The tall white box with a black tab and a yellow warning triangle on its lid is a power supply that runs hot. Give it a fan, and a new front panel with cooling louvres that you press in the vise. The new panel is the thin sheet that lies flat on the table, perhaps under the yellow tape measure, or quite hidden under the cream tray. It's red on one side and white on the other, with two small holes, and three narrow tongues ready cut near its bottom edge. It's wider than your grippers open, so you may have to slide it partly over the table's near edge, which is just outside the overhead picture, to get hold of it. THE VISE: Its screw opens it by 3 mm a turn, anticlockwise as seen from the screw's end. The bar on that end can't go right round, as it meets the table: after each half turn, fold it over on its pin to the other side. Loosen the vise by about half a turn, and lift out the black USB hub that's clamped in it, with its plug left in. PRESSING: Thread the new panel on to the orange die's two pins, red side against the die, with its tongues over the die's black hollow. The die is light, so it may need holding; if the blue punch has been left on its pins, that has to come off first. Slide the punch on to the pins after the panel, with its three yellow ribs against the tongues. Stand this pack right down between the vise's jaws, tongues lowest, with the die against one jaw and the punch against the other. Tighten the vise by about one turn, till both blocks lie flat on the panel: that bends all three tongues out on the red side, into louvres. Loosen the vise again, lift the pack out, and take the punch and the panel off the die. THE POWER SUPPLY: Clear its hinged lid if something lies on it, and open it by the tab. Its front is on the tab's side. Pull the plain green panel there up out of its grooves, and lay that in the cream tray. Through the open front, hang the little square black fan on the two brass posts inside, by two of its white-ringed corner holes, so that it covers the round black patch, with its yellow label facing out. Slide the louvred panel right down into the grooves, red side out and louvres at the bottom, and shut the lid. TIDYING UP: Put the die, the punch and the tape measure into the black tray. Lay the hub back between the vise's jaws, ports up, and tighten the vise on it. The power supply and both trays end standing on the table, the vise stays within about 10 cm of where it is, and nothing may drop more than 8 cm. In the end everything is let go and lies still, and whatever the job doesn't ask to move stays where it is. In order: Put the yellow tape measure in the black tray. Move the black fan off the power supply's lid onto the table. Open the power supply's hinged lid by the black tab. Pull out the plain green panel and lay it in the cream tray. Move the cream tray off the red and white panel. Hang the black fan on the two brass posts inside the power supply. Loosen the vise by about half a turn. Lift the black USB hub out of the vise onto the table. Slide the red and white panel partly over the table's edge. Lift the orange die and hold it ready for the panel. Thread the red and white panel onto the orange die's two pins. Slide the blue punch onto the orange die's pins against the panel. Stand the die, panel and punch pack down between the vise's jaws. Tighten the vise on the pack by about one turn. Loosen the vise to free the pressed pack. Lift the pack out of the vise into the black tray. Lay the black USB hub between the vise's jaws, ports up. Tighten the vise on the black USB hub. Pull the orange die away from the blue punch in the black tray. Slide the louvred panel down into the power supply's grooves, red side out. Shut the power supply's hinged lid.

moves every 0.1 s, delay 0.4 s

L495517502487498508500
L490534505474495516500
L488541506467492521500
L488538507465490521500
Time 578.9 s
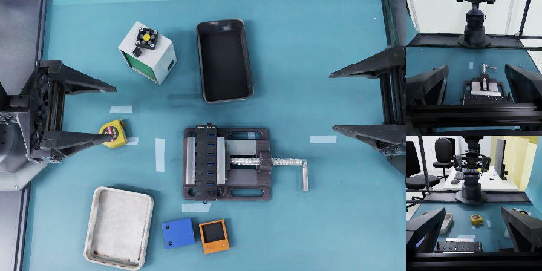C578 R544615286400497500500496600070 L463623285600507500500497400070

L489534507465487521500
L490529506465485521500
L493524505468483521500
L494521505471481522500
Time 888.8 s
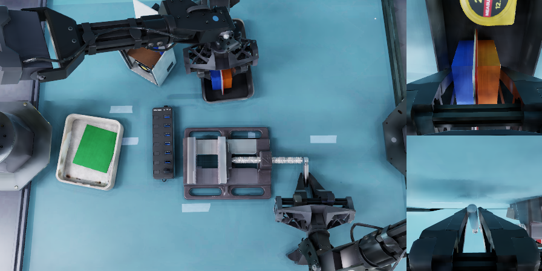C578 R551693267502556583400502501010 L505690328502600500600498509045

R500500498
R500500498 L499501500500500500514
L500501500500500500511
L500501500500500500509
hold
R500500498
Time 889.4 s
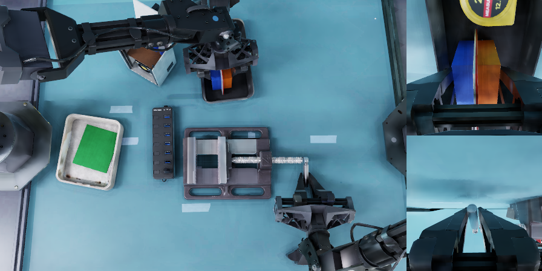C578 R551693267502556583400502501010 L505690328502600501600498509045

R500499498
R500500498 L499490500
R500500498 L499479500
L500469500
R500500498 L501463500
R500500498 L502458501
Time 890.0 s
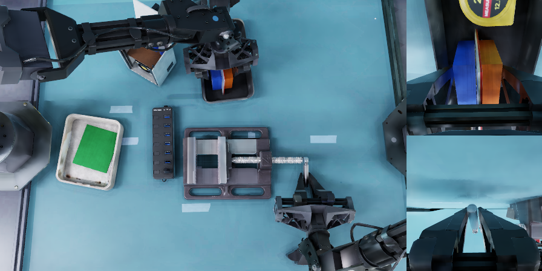C578 R551693267502556583400502501010 L505690328502600501600498509055

L501457501
R500500498 L496454497501513496509
R500499498 L489451493502526495509
L484458489502536495506
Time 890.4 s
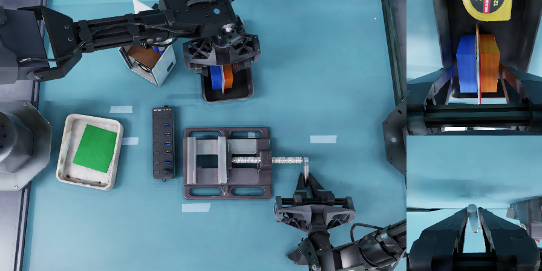C578 R551693267502556583400502501010 L504684328500600500600500509055

L479471485502541496500
R500500498 L478484484502544498500
R500500498 L478488484502544498500
L480492484502544498500
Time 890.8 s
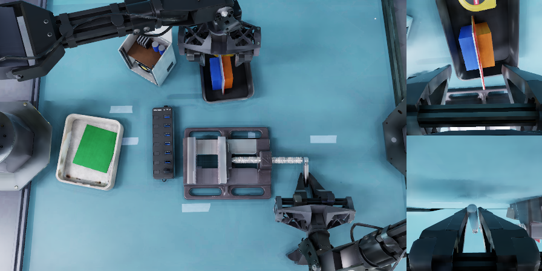C578 R551693267502556583400502501010 L504670327504600500599496488063

R500499498 L480493484502545498500
L480495484502544498500
R500500498 L481496484502544497500
R500500498 L481498484503544497500
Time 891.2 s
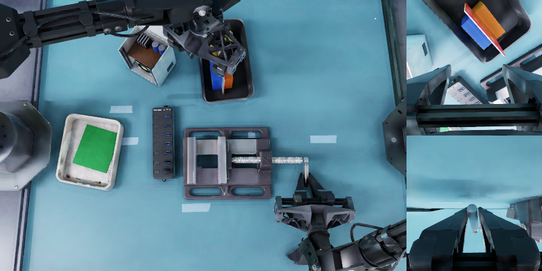C578 R551693267502556583400502501010 L498665323506600499577494437064

L481499485503544497500
L482501485503545498500
R500500498 L481503485502544498500
R500499498 L481505485502544499500
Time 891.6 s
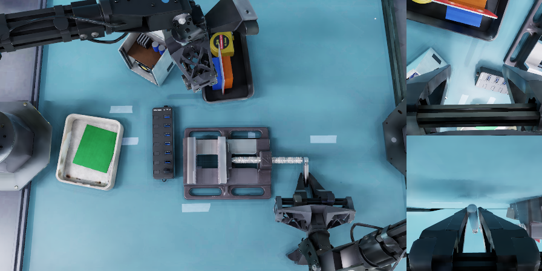C578 R551693267502556583400502501010 L492664318508600497530495405064

R500500498 L482507485502544499500
R500500498 L483511485502544499500
L483514486502544499500
R500500498 L484518487501544500500
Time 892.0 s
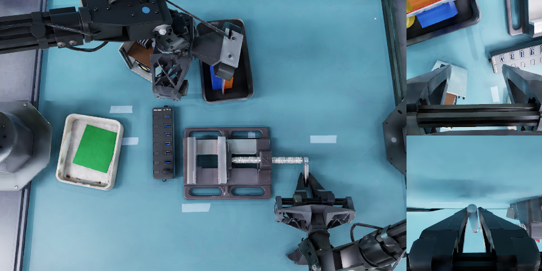C578 R551693267502556583400502501010 L487664313509600496472498404064

L486520487500544501500
R500500498 L486525488499544502500
R500500498 L485530488499544503500
L487537489498534504500
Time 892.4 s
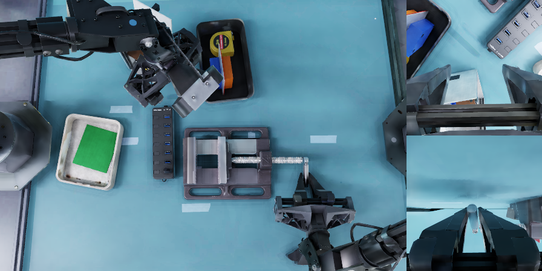C578 R551693267502556583400502501010 L481668308507600494424502435064

R500500498 L489541490497524505500
L491531492497512505500
R500500498 L493519493498504504500
R500500498 L493511494498501503500
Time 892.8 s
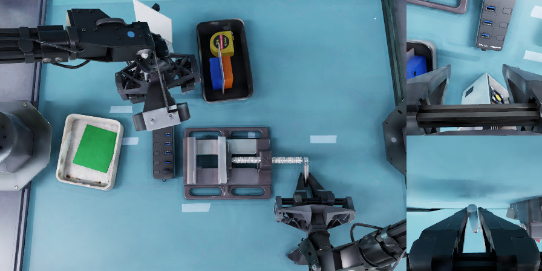C578 R551693267502556583400502501010 L476674305503600493401502485064

L494509494498501503500
R500500498 L493509494498500503500
R500499498 L493508495498500503500
R500500498 L494508495498500503500
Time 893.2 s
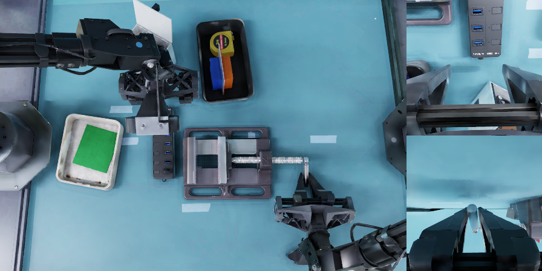C578 R551693267502556583400502501010 L475681304500600492400500501064

L493508495498500503500
R500500498 L494508495
L494508495
L494508495
L494508495
R500500498 L494507495
L493508495498500503500
R500499498 L495506496
L495505497
L495505497
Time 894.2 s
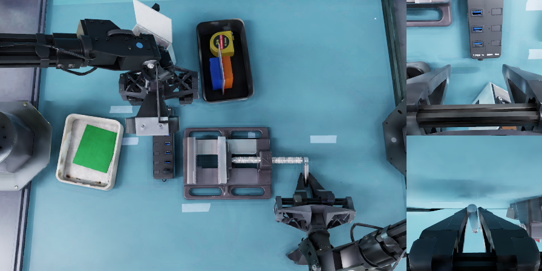C578 R551693267502556583400502501010 L475682304499600491400500501064

L496505497
R500500498 L496505497
L496505497
R500500498 L496505497
L496505497
L496505497
L496505497
R500500498 L496504497
R500499498 L497503497
R500500498 L497503498
L497503498
R500500498 L493511494500498501500
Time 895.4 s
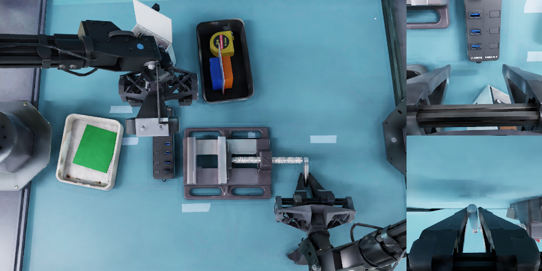C578 R551693267502556583400502501010 L474683303498600490400499501064

R500500498 L489518491500497501500
L491515491
R500499498 L494515494
L496517496
R500500498 L497518496
L497513496
L496511497
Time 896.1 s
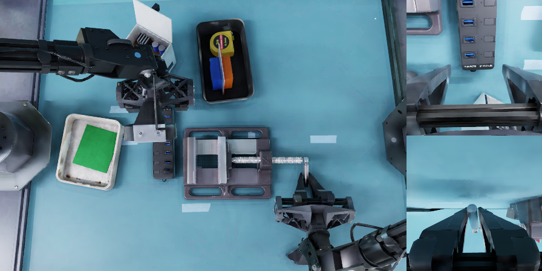C578 R551693267502556583400502501010 L472687302498600491400498499064

L496511497
L497511497
R500500498 L497512497
L497512496
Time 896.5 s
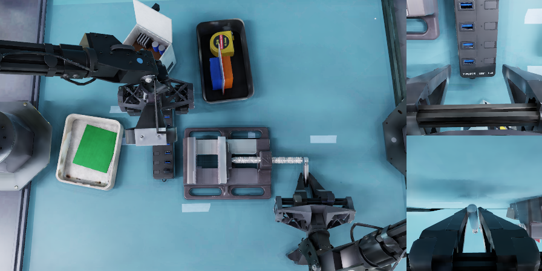C578 R551693267502556583400502501010 L472691301499600491400499499064

R500499498 L497510496
L497507497
R500499498 L496505497
R500500498 L497504497499499501465
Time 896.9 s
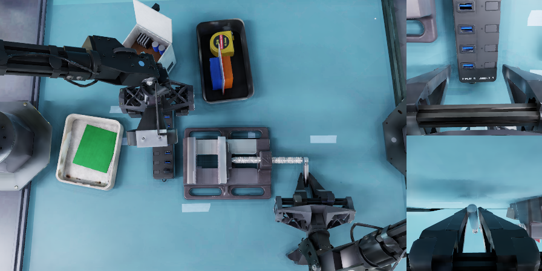C578 R551693267502556583400502501010 L472694301499600491400499499064

R500499498 L496504497499499501465
R500499498 L497503498500500501477
R500499498 L497503498500500501483
L496503498499500501483
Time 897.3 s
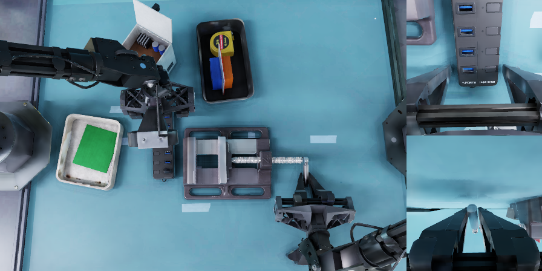C578 R551693267502556583400502501010 L472695301499600490400499498058

L496503498500500501483
L496503498
L496503498
L496503498
L496503498
R500500498 L496503498
L496503498
R500500498 L496503498
R500499498 L496503498
R500500498 L496503498
L496491498
R500499498 L496478498
L498467499
R500500498 L502460499
R500499498 L513451496500500496490
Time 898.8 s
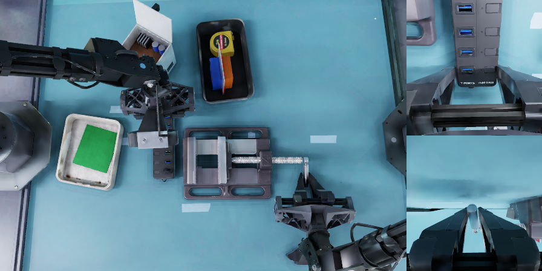C578 R551693267502556583400502501010 L472695301499600490400498498046

L522444492500501494490
L532453487500501491490
R500500498 L537467484500501490490
R500499498 L539477483500501490490
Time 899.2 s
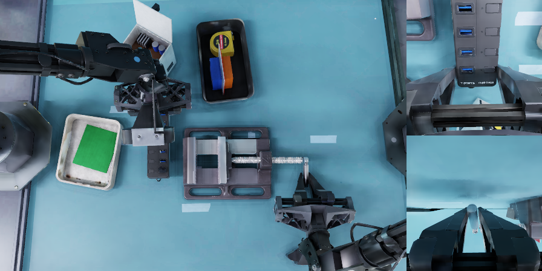C578 R551693267502556583400502501010 L470686300496599490400496499046

R500500498 L537489483500501491490
L532500486500501493490
R500499498 L527505489500501494490
L523504490499500495490
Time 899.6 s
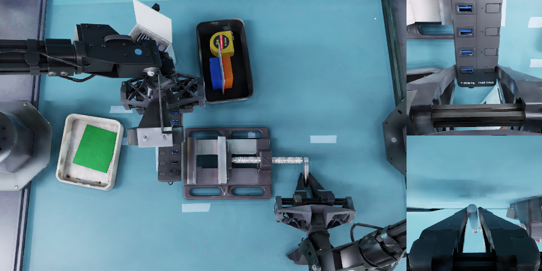C578 R551693267502556583400502501010 L480673296504599490400504500046

R500499498 L518502493499499496490
L514502494500499497490
L511504496
L511504495500500497490
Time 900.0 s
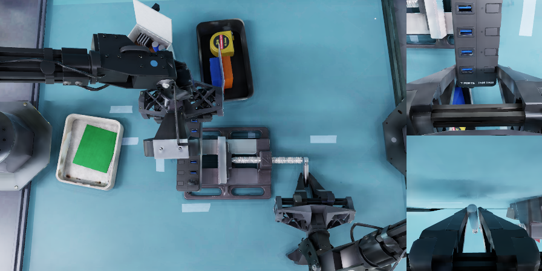C578 R551693267502556583400502501010 L490673292511599490401511503046

L510503497
L510503497
R500499498 L509503495
R500499498 L509502496
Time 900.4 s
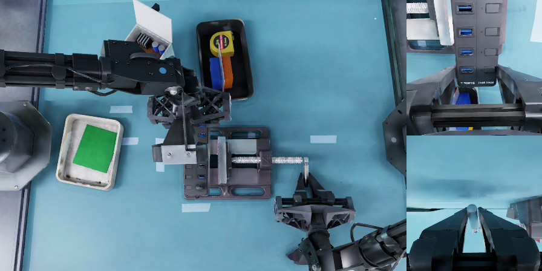C578 R551693267502556583400502501010 L493676290513599490401513503046

L507499496
L506498498
L505496498
L505496498
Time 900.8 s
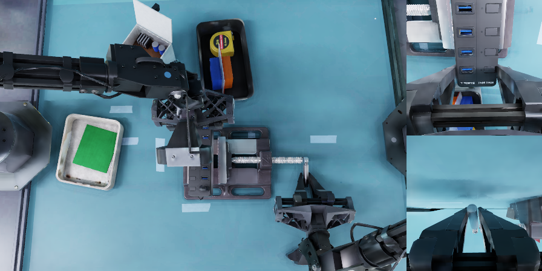C578 R551693267502556583400502501010 L495678290514599490401514503046

R500500498 L505496498
R500500498 L504496498
L504496498
L504496498
R500500498 L504496498
L504496498
R500500498 L504496498
R500499498 L504496498
R500500498 L504496498
L503497499
L502498500
L502498500
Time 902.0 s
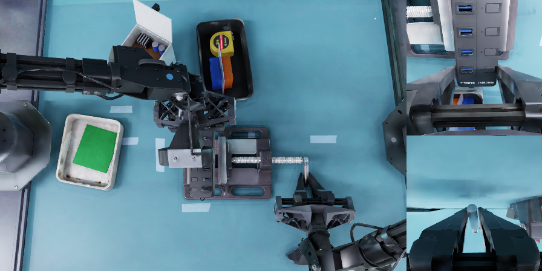C578 R551693267502556583400502501010 L496679289514598490401515503046

L502498500
L502498500
R500500498 L502498500
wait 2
R500499498
R500500498
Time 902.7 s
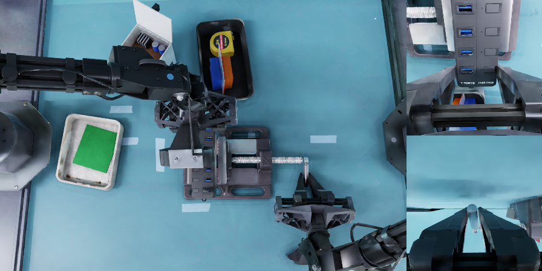C578 R551693267502556583400502501010 L496678289515598490401515503046

L501502501500499499490
L501506501
L501508501500498499490
L499511502
L497513501
L495514501
R500500498 L495514500
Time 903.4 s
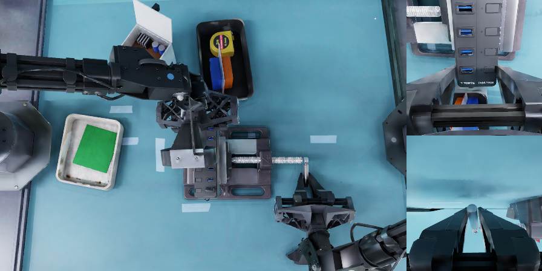C578 R551693267502556583400502501010 L498678289517598490402518502046

L494514500
R500499498 L494511500
R500499498 L494509500
L491506500
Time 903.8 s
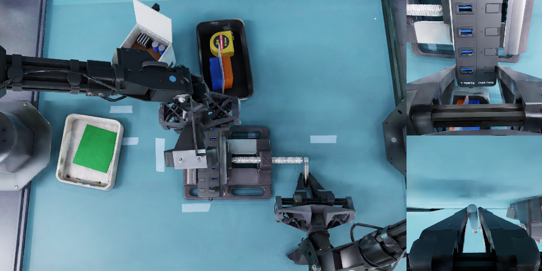C578 R551693267502556583400502501010 L499680289519598491402519501046

L488506500
L485506501
L483506500
L486505501
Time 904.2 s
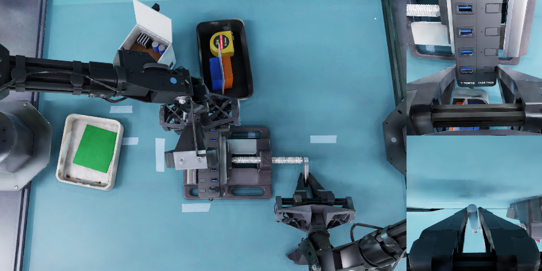C578 R551693267502556583400502501010 L499682289519598491402519500046

L489504500
R500499498 L492503501500501505490
L492504500500501508490
L492506501500501510490
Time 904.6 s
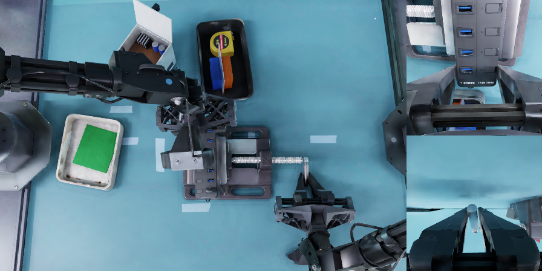C578 R551693267502556583400502501010 L497683289519598490402519500046

R500500498 L493506501500500511490
R500500498 L493507502500500511490
L493507501500501511490
L493506502500501511490
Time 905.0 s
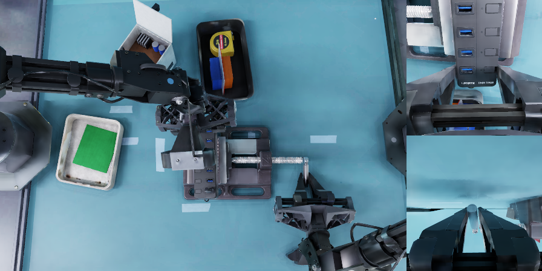C578 R551693267502556583400502501010 L497682289516598490401516500046

L493507501500501511490
L495508502501500508490
R500500498 L495511502501501506490
L496513501501501504490
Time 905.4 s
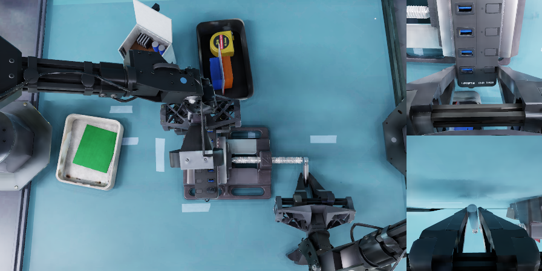C578 R551693267502556583400502501010 L497683289507599490400507500046

L496514501500500503490
L497509501
R500499498 L497509501
L497510501
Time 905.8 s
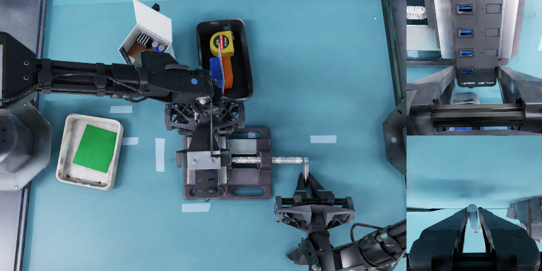C578 R551693267502556583400502501010 L497685289500599490400500500046

L498511501
L497509501
L497507501
L497507501
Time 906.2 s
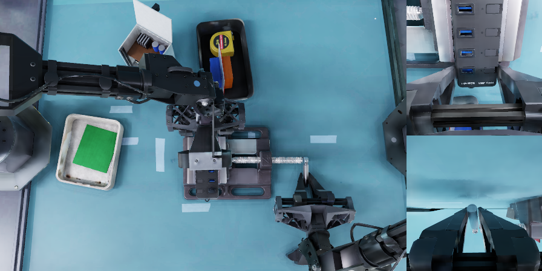C578 R551693267502556583400502501010 L497687289499599490400499500046

L497507501
R500499498 L497507501
L497507501
L497507501
L497507501
R500500499500500500514 L497507501500500502514
R500499498499500500513 L497507501500500501514
R500499499500500500510 L497506501500500501511
R500499503 L497503501
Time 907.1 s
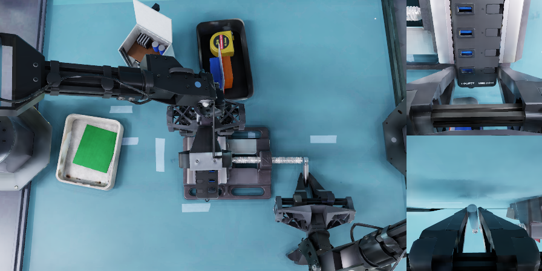C578 R551693267502556583400502501010 L497688289499599490400499500046

R499499505 L496502501
R499499506 L496503501
R499499506 L496503501
R500502506479501499500 L496493501
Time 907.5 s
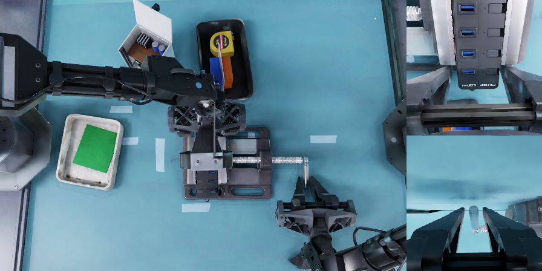C578 R551693265500557582400502499021 L497689289499599490400499500059

R500505505458501499500 L496483501
R498501505465502500500 L497474501
R498498507483503501500 L501466501
R502499505496501500479 L501463502
R501498505499501500479 L501462502
R500494502486501500491 L503463509502487499500
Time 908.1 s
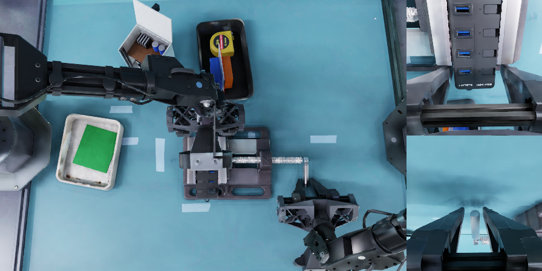C578 R551694264501578563400503498022 L496687289497599489400497500059

R501489499473501500493 L505464517503473499500
R501485498463503500493 L505472522504463499500
R500484499460503500493 L505478525504458499500
R500484501459504500493 L504483524504456500500
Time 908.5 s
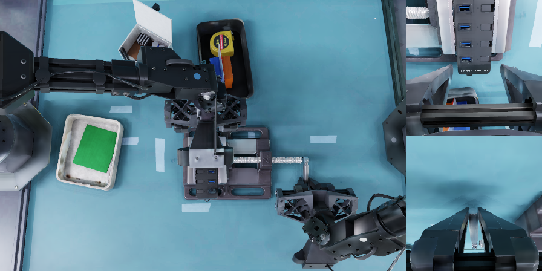C578 R551694264501584554400502498008 L496678289496599489400496497059

R500484503459505500493 L505484522504457500500
R500485505459506500493 L504487521504457500500
R499485506460507499493 L504490520504457500500
R500487508463507499493 L503493520504456501500
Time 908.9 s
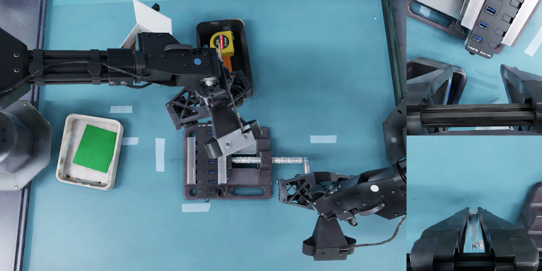C578 R551689262502599515400503494008 L499671295499600493412495452059

R499488508465507499493 L503495519504456501500
R500490509468506498493 L503495520504457500500
R500492510470506497493 L503495521505457500500
R500496508481505497493 L503494521505456499500
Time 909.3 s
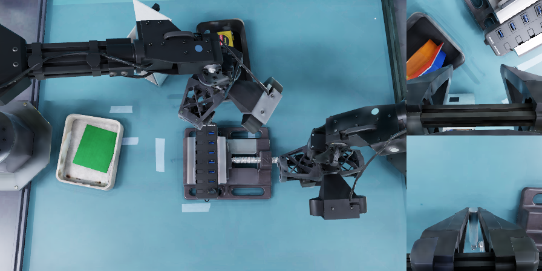C578 R551683262502594466400500493008 L501668301501600497452498412059

R500499506491504497493 L503494520505456499500
R500502505497503498493 L503494520505457498469
R501502505498502499493 L503495521505457497469
R501502505 L502494522505457497480
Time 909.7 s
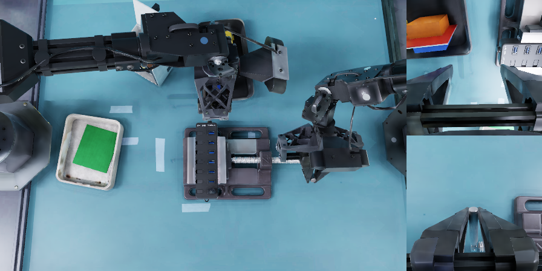C578 R551679264501575434400498496008 L503666307500600502507502400059

R501503505 L502494523505456496500
R501502505 L502494524505456496500
R501502505 L503494524506457496500
R501503505 L504494526506457495500
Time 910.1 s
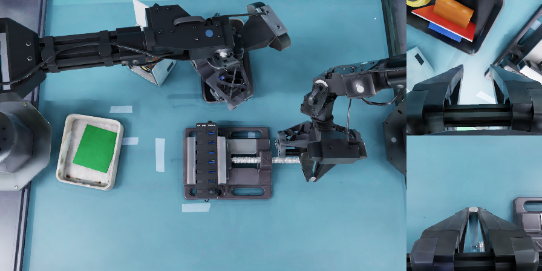C578 R550678264501572431400499497008 L504665313500600507560506420030

R501503505 L504495527506457495500
R501503505 L503502527505465496500
R501502505 L502510526505474497500
R501503505 L500508519503486498500
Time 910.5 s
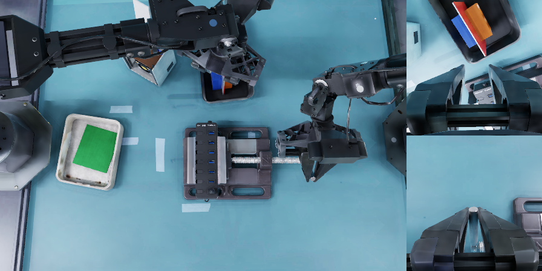C578 R550678264501572431400498497008 L504663319499599512594505465028

R501503504 L499502512503494499500
R501503504 L498499508
R500503505 L497500507
R500502505 L497500506
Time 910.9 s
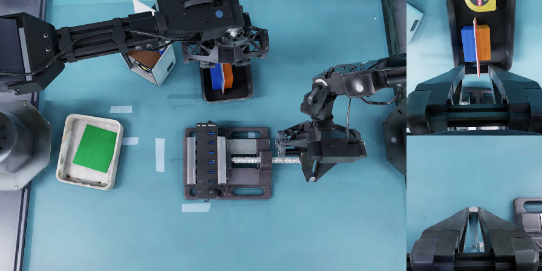C578 R550678264501572430400499498008 L505665326498599516600501505028

R501503504 L498499506
R501502504 L498499506
R501502505 L497499506
R501503505 L498498506
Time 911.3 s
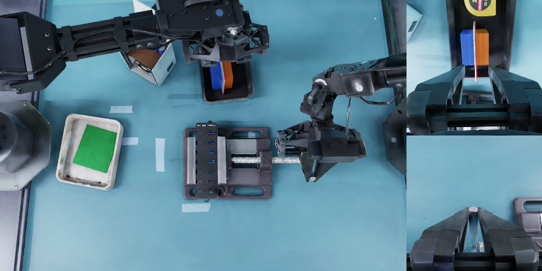C578 R550678264501572430400499498008 L505666327499599517600500509028

R501502504 L497498506
R501503504 L498498506
R501503505 L498498506
R501502505 L497499506
R501502505 L498498506
R501503505 L498498506
R501503505 L498498506
R501503505 L498498506
R501503505 L498499506
R501503505 L498498505
R501502504 L498498504
R501502504 L499498503
R501503505 L498498504
R501503504 L499498503
R501502504 L498499504
